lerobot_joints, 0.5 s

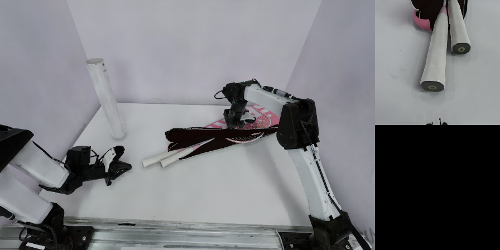R joints 24 141 130 -71 2 102, 471 -195 72, 15 4 -99, 97 20 16, 2. L joints -10 88 7 46 40 25, 254 248 47, 51 -75 -43, -83 -56 -1, 8. Camera -177 1 658, 75 1 -66, 3 -100 1
{"right_j1.pos": 23.7, "right_j2.pos": 140.7, "right_j3.pos": 129.8, "right_j4.pos": -70.5, "right_j5.pos": 2.0, "right_j6.pos": 101.9, "right_grip.pos": 2, "left_j1.pos": -10.1, "left_j2.pos": 88.0, "left_j3.pos": 7.1, "left_j4.pos": 46.1, "left_j5.pos": 40.3, "left_j6.pos": 24.7, "left_grip.pos": 8}

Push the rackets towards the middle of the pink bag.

{"right_j1.pos": 24.1, "right_j2.pos": 140.7, "right_j3.pos": 129.8, "right_j4.pos": -70.6, "right_j5.pos": 2.0, "right_j6.pos": 101.9, "right_grip.pos": 0, "left_j1.pos": -10.4, "left_j2.pos": 87.9, "left_j3.pos": 7.5, "left_j4.pos": 48.7, "left_j5.pos": 41.6, "left_j6.pos": 24.6, "left_grip.pos": 9}
